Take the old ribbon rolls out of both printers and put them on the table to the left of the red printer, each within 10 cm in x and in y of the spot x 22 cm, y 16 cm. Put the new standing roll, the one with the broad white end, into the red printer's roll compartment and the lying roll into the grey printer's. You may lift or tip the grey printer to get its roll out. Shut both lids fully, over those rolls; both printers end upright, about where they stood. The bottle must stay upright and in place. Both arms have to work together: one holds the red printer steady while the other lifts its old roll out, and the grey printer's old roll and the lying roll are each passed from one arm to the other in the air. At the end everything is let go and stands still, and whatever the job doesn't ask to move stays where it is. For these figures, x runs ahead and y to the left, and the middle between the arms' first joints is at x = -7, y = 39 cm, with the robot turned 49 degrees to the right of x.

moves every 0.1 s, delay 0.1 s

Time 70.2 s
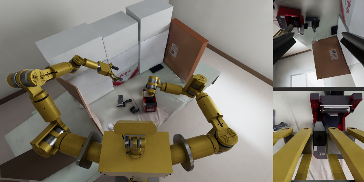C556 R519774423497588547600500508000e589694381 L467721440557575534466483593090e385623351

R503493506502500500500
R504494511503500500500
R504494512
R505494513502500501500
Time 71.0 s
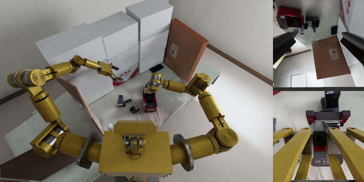C556 R522769430496586551600500508000e593691382 L467721440557575534466483593090e385623351

R504495510
R504496509502501500500
R503496508
R502497506
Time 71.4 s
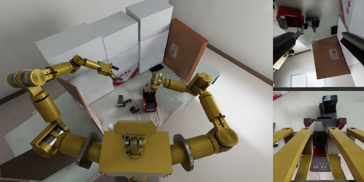C556 R523767434496585553600500508000e594691382 L467721440557575534466483593090e385623351

R502498506501500500500
R502498506
R502497506
R502497505501500500500
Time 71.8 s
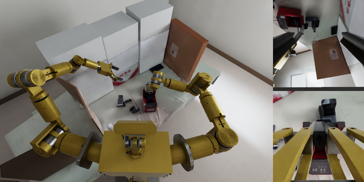C556 R524766437496584554600499508000e595690382 L467721440557575534466483593090e385623351

R502498505
R502498505
R502498504
R502498503501500500500
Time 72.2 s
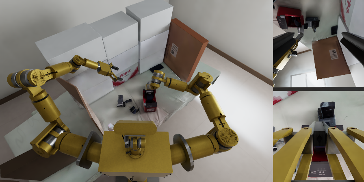C556 R525765439496584555600499508000e595690382 L467721440557575534466483593090e385623351

R501499503
R501499503
R501499503
R501499503
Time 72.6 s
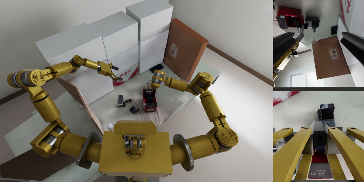C556 R525765440496583555600499508000e596690382 L467721440557575534466483593090e385623351

R501499502501500500500
R501498502
R501499502
R501499503
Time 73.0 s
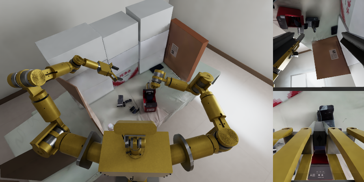C556 R525764441496583556600499508000e596690382 L467721440557575534466483593090e385623351

R501499503
R501499502
R501499502501500500500
R502499503
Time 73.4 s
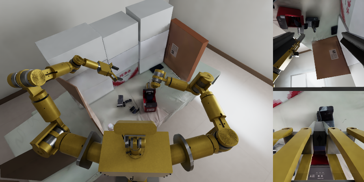C556 R526764442496583556600499508000e596690382 L467721440557575534466483593090e385623351

R501499502
hold
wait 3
R497499502e499502500
R491495510500500502500e494508499
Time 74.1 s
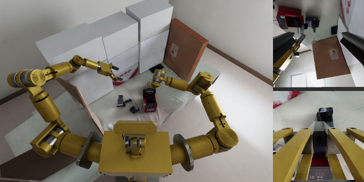C556 R526764443496582557600499507000e596690382 L467721440557575534466483593090e385623351

R486494517499500503500e489516499
R487500519496500502500e483522497
R493510518493501501500e480525495
R501522513491502500500e479526494
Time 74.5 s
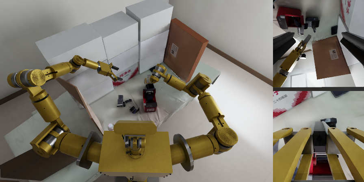C556 R522760452494583556600502508000e591696382 L467721440557575534466483593090e385623351

R506532504488501499500e481524493
R510538496487500498500e483521493
R509536491489500498500e487517494
R505525491492500499500e492510496
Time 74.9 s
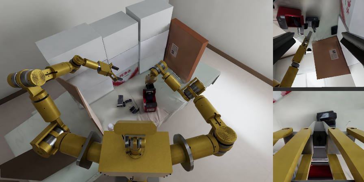C556 R525773454497591542600500508000e584704379 L467721440557575534466483593090e385623351

R501511494497500500500e497504498
R500503498
hold
hold
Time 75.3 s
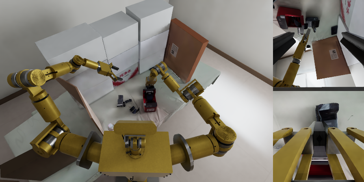C556 R526777452497592538600500508000e582707379 L467721440557575534466483593090e385623351

hold
R500501487496501500500e500500500
R502504458490501500500e502504500
R504504440487500499500e506508501
R506503453489499498500e504506500
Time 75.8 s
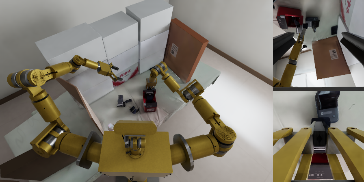C556 R527778440498596529600500507000e583708379 L467721440557575534466483593090e385623351

R503501481496499499500e502502500
R500500497
hold
hold
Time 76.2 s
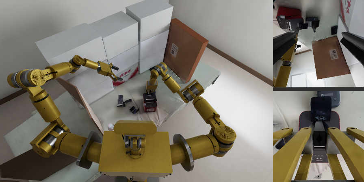C556 R527779432498597522600500508000e584709379 L467721440557575534466483593090e385623351

hold
hold
R503496502500500501540
R505491505500500502540
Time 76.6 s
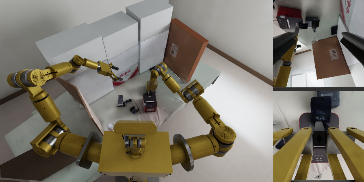C556 R528778432498597522600500508004e584709379 L467721440557575534466483593090e385623351

R505492506500500502540
R505491507500500502540
R506489507500500502540
R505491506500500501528
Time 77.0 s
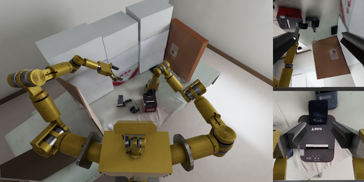C556 R530776433496598521600503508061e587708380 L467721440557575534466483593090e385623351

R505492506500500501512
R505490506500500502500
R505491506
R503496503
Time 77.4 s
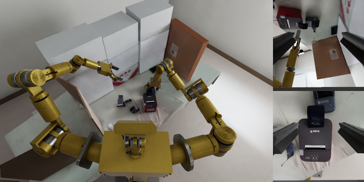C556 R532772436493597522600505509080e589706381 L467721440557575534466483593090e385623351

hold
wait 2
R504503510504501500500e505505501
R514513533513504498500e515514501
R525522555522505496500e526523500
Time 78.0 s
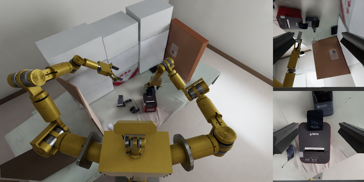C556 R533771440494596527600504507080e592707381 L467721440557575534466483593090e385623351

R527527560528503495500e535531498
R518528549529498497500e541534495
R502530526526491500500e544534492
R491532500519487502500e542529490
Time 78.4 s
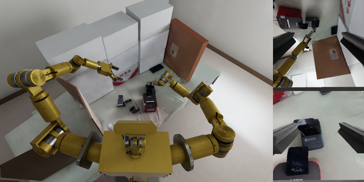C556 R540781464497576564600499506080e605719380 L467721440557575534466483593090e385623351

R487531482511486502500e534521490
R491522482506490501500e522512493
R498511491502496500500e509505497
R501503498
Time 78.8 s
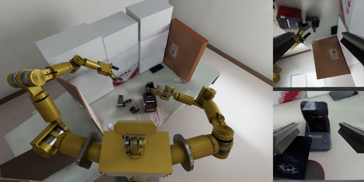C556 R535791460484565574598499522080e618727376 L467721440557575534466483593090e385623351

hold
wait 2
R497506508502501501500e497505498
R494520521506501502500e491517493
R492533524508500502500e488525488
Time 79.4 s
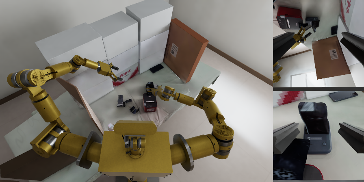C556 R535792464483561577598500521080e617728375 L467721440557575534466483593090e385623351

R494532513505500501500e490521489
R497518501e494510495
R498505498
hold
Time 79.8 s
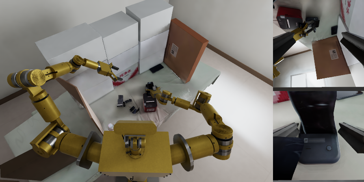C556 R533802468483557581598500521080e614735372 L467721440557575534466483593090e385623351

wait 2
R500500500500500500495
R500500500500500500495
R500500500500499500495
R500500500500500500495
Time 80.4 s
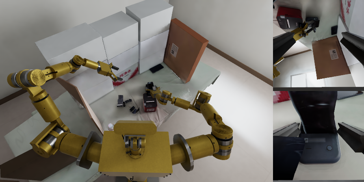C556 R533802468482557581598500522076e614735372 L467721440557575534466483593090e385623351

R501500501500500500495
R498500499500499500495
R502500500500500499495
R500500500500500500495
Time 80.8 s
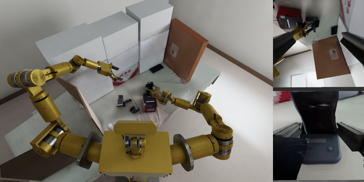C556 R533802468482557581598500522071e614735372 L467721440557575534466483593090e385623351

R499500501500500500495
R500500500500500500495
R500499500500500500495
R500500500500500500507
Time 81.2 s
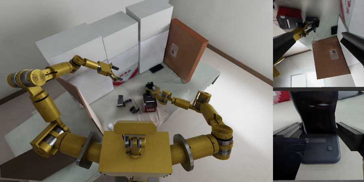C556 R533802468482557581598500522070e614735372 L467721440557575534466483593090e385623351

hold
hold
hold
R499499501498500499500
R498498503495501499500
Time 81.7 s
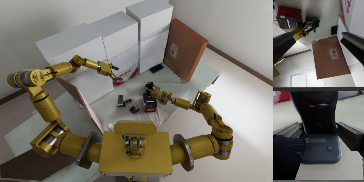C556 R533802468482557580598500522070e614734373 L467721440557575534466483593090e385623351

R498494504491501498500
R498491504487500497500
R498487506486500497500
R498486507485501497500
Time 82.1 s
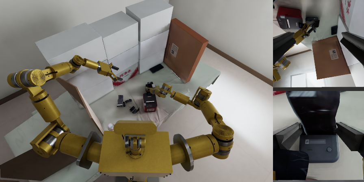C556 R533801468485571569598499522070e609727376 L467721440557575534466483593090e385623351

R497486507484501497500
R496486507484501498500
R495486506486501498500
R495487504487501498500
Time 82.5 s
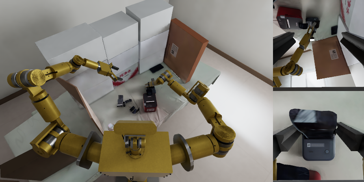C556 R533798471489586550598499522070e596714380 L467721440557575534466483593090e385623351

R494492501493501499500
R492494498
R497498500
hold
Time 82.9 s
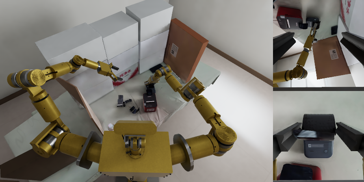C556 R532795472492590543598499522070e584704379 L467721440557575534466483593090e385623351

R500501499500500500514
R500500499500500501514
R501500500500500500511
R502501501e497498499
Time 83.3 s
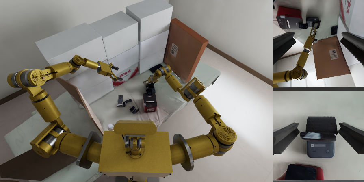C556 R531793472490590543598500522081e584704379 L467721440557575534466483593090e385623351

hold
hold
hold
hold
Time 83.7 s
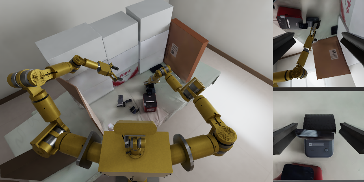C556 R532795471491590543598499521082e585705379 L467721440557575534466483593090e385623351

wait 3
R500501497503500501500
R501503493505500502500
R506506493506499501500
R508507494505500500500
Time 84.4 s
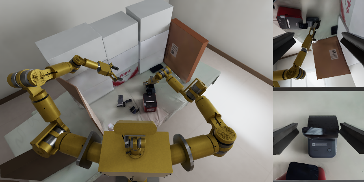C556 R530793470489587548598501521082e592710380 L467721440557575534466483593090e385623351

R506506494505500500500
R503504494505500501500
R503504496503499500500
R503503496503499500500
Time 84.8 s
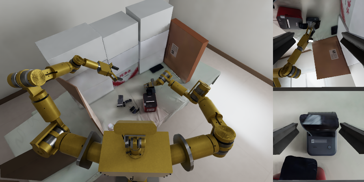C556 R531795468488583554598501521082e601715380 L467721440557575534466483593090e385623351

R502502496503500501500
R503503496503500500500
R502503497503500500500
R501502497
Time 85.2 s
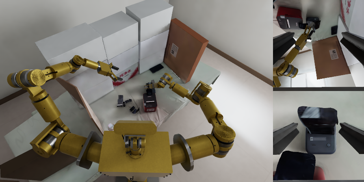C556 R532796466487581558598500521082e605718380 L467721440557575534466483593090e385623351

R502502497502500500500
R501501498503500501500
R501502497
R502502498501500500500
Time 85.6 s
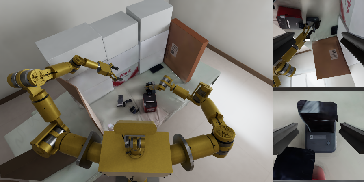C556 R532796465487579560598500522082e607719380 L467721440557575534466483593090e385623351

R501502498502500500500
R501502497
R501502497501500500500
R501501498502500501500
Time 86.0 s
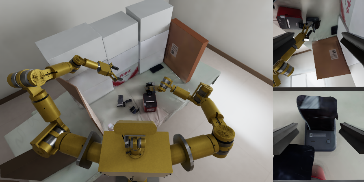C556 R533797464486577562598500522082e609720379 L467721440557575534466483593090e385623351

R501501498
R502502498502500500500
R501501498
R501502497501500500500
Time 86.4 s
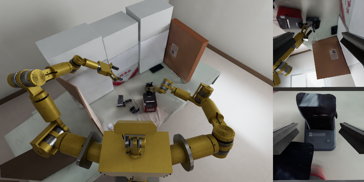C556 R533797463486575564598500521082e610721379 L467721440557575534466483593090e385623351

hold
hold
hold
hold
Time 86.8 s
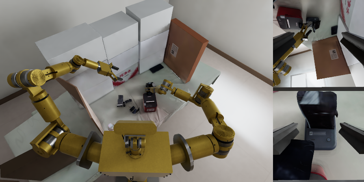C556 R533797463486575565598500522082e611722379 L467721440557575534466483593090e385623351

hold
R500501500500500500460
R500501500500500500460
R500500500500500500460
R500499500500500500460
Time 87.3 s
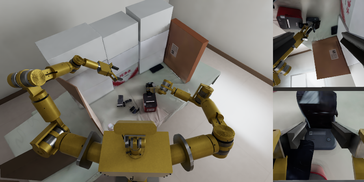C556 R533798463486575565598500522045e611722379 L467721440557575534466483593090e385623351

R500500500500500500474
R500500500500500500488
hold
hold
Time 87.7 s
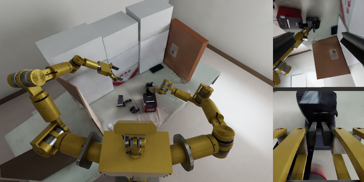C556 R533798463486575565598500521010e611722379 L467721440557575534466483593090e385623351

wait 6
R501502506
R502504511501501500500
R501504509
R498504509502500501500
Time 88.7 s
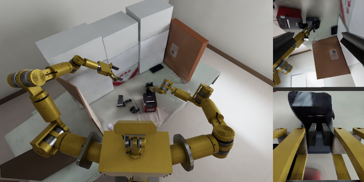C556 R535799466487574566598499520010e611722378 L467721440557575534466483593090e385623351

R497503512504500501500
R498503508504500500500
R497497505504500501500
R497491506504500501500
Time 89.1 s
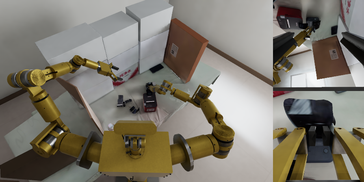C556 R534799470486570570598500520010e610724378 L467721440557575534466483593090e385623351

R498490508504500501500
R497489508504500501500
R498491507504500501500
R497495509503499501500
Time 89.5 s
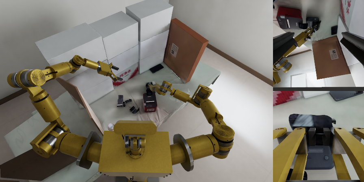C556 R533795473485566574598500520010e610724378 L467721440557575534466483593090e385623351

R496498511
R499499511501500500500
R498499511502501500500
R496499512502500500500
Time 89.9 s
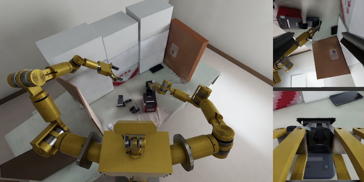C556 R532794478485564576598500520010e609724378 L467721440557575534466483593090e385623351

R495499510
R499501498498500500540
R502502488495500499540
R503501487495500499540
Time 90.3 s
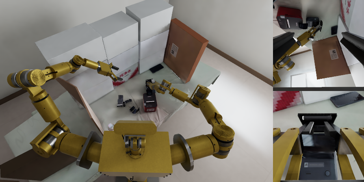C556 R531795479484565575598500521032e607724378 L467721440557575534466483593090e385623351

R503500489495500499540
R501500494497500499538
R501499495498500500524
R501500491497500500509
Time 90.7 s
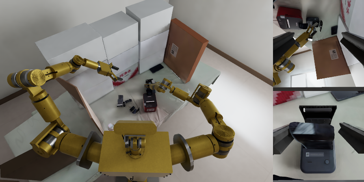C556 R532795475485569571598500521084e608722378 L467721440557575534466483593090e385623351

R502500492496500499500
R501500493496500499500
R501499494
R501500494498500499500
